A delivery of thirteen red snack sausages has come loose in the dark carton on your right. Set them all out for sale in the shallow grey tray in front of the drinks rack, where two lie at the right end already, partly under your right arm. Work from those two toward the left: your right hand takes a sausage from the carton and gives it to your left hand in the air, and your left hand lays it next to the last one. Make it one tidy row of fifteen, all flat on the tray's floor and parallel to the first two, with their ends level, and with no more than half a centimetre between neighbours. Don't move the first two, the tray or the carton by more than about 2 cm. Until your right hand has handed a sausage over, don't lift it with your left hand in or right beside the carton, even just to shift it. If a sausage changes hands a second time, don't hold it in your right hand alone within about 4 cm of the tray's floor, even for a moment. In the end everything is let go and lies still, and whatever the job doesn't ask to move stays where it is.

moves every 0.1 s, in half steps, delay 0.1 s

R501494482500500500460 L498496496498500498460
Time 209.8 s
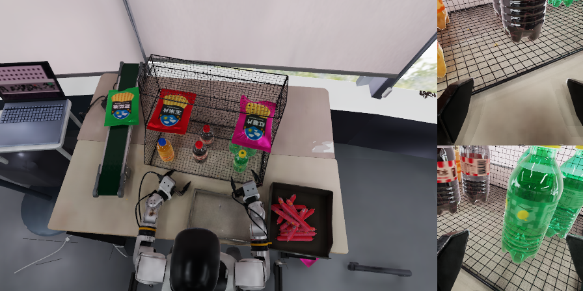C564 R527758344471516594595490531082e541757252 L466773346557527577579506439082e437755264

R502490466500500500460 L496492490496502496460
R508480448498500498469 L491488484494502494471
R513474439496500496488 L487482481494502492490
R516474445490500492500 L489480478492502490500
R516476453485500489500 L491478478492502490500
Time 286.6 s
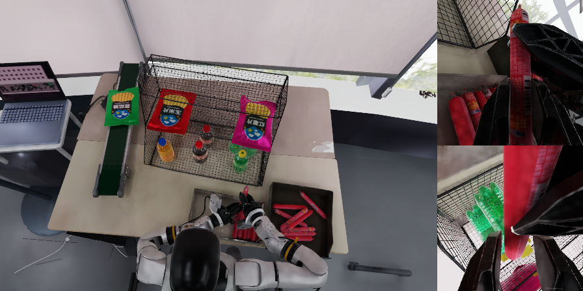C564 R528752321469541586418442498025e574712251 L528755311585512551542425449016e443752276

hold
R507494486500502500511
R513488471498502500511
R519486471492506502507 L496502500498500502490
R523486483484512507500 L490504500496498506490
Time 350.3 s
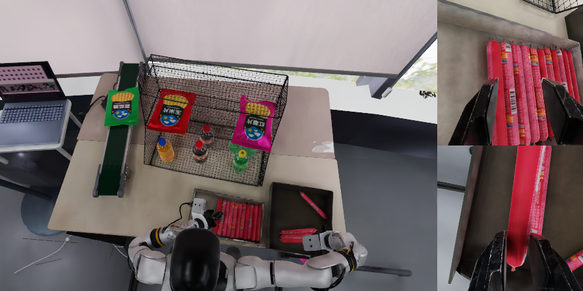C564 R591761278481597515492483598016e571698251 L504763306558562553580445476038e435751272

R496482506510500504490
R498488506506500502490
R498492506
R500496506
R498496506
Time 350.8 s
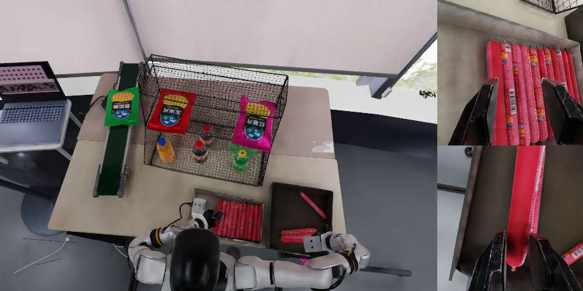C564 R591759278480596518492480598016e571697251 L504763306558562553580445476038e435751272

R498498506
R498498506
R498498506
R500498506
hold
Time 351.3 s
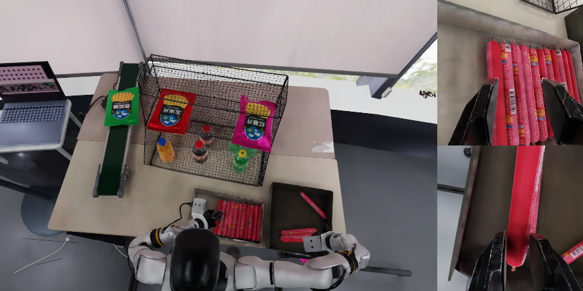C564 R590759279480596519492479598016e571697251 L504763306558562553580445476038e435751272

hold
hold
hold
R486496509506492500490 L500496500500502498500
R477492515510484500490 L502494502502504494500
R461490520512474497490 L506488502504506490500
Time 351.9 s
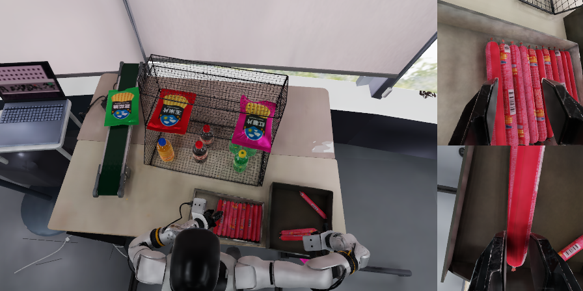C564 R589758280479595522490476596016e571696250 L504763306559561553579444476038e435751271

R455488524512468497490 L506488502505506488500
R443488533514464497490 L508486502505506486500
R438490537516462497490 L510486504507506486500
R434490541518462495490 L510486504507506486500
R432490543518462495490 L510488504507504486500
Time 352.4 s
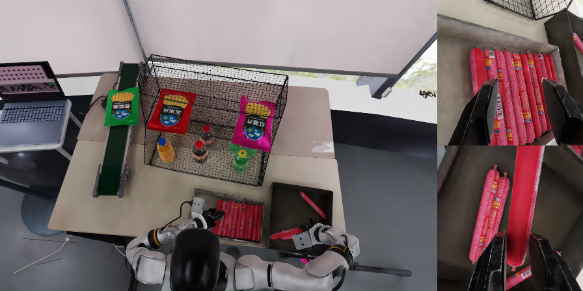C564 R578755288474592528468464588016e569691248 L507759306568552552571437469038e433751270

R451494530512474497490 L506494504506502490500
R451494532512474497490 L506494504506502490500
R444492539516470497490 L510492502506504490500
R450494534514474497490 L508496502504504492500
R446496535514472497490 L510496502506504492500
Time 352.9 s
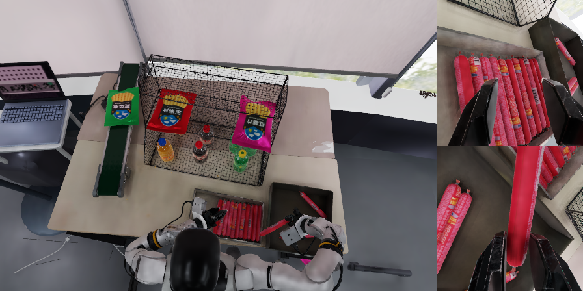C564 R566753296469589532450456574016e568690248 L509757306574542552564432464038e433751268

R440494541516470497490 L512496499506504490500
R448494536514474497490 L510498500504504492500
R448496536516472495490 L514496497504504490500
R440496541518468495490 L518496497505504488500
R450496534516474497490 L514498497504504490500
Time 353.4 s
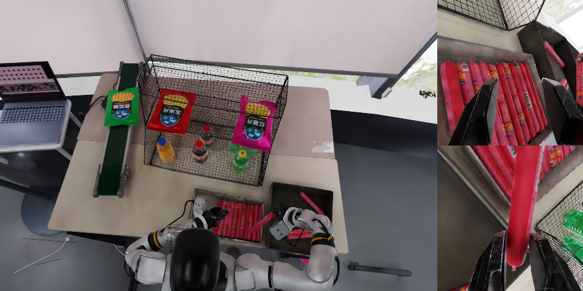C564 R554752303463586535437449558016e569693250 L512756306578534552558429460038e433752267

R448494534516472495490 L514500497504504490500
R440494539520468495490 L520498495505506488500
R451494530516474497490 L516500497504504492500
R455494528518474495490 L518500495504504492500
R451496528518470495490 L520500493506506490500
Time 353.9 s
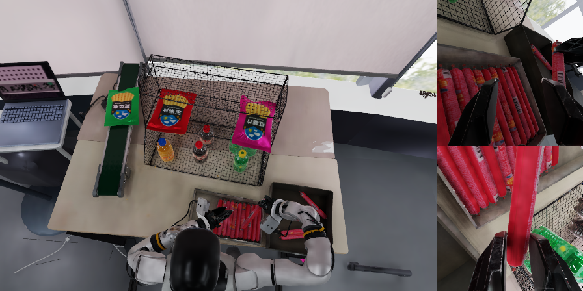C564 R543752310457583536427445539016e571698255 L515755306582525551550426456038e435753266

R455494526518474497490 L516500495504504492500
R465496522516476495490 L516502495504504492500
R465494520516476497490 L518500493504504492500
R461494520518474497490 L518502493504504492500
R473494515516482497490 L514502493502504494500
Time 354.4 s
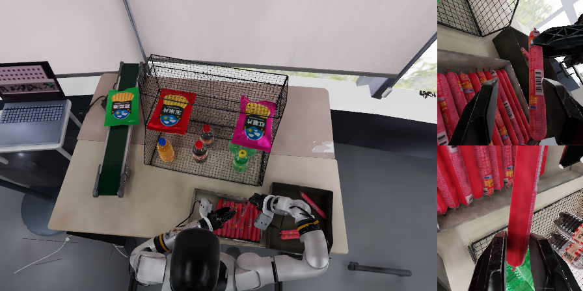C564 R535753314451580535420443520016e572703260 L519754305585517549543424452038e437754265

R475494513514482497490 L508504496
R474492511514482499490 L504504496
R474492509512482499490 L502502496
R478492509514484499490 L502502496
R474492509514482499490 L502502496
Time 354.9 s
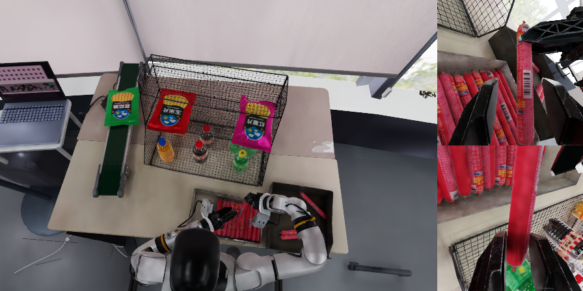C564 R531754315448578534418443508016e572705262 L520754305586515548541423451038e438755265

R478492509512484499490
R482492507508488500490
R488490507508492500490
R492490506508496500490
R492490506506496500490
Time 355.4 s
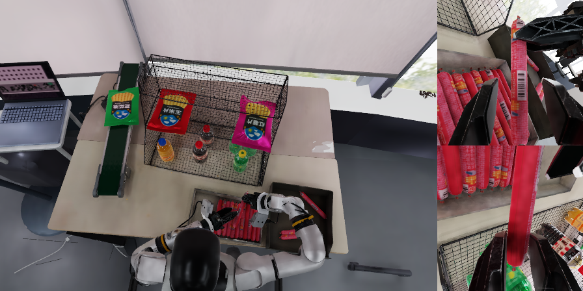C564 R529754316447578533418443501016e572706264 L520754305586515548541423451038e438755264

R492490506506496500490
R492492504506496500490
R494492504
R496494502
hold
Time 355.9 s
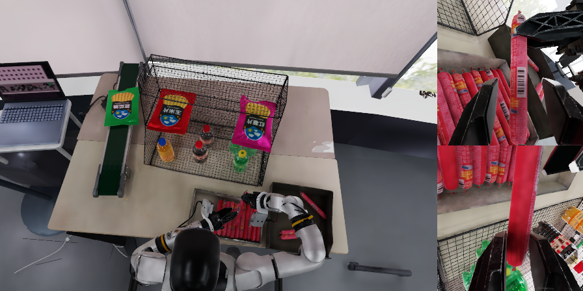C564 R528753317446577535418443499016e572706264 L520754305586515548541423451038e438755265

hold
hold
hold
L510502508500502502500
L521502513500506504500
L529504517500508504500
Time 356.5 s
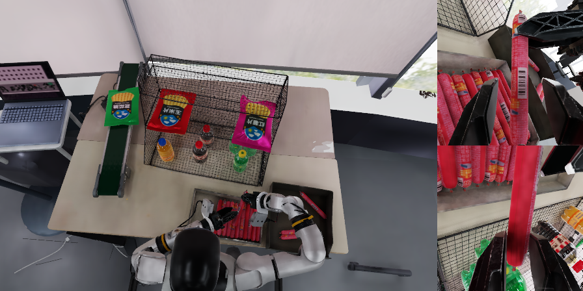C564 R528753317446577535418443498016e572706264 L521754306587515547541424450038e439755265

L531506519498508504500
L529508517498504502490
L525506515498502502490
L514502509500500500476
L506500504500500500480
